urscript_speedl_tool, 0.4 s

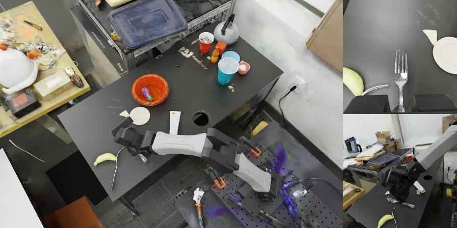R -154 1026 370, -43 78 44, 71 -1 71, 6. Camera 1071, 1 89 46, 100 -1 0

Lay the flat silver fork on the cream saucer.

speedl(in_tool([0.127, 0.118, 0.001, 0.10, 0.15, -0.11]), a=5)
rq_move(255)
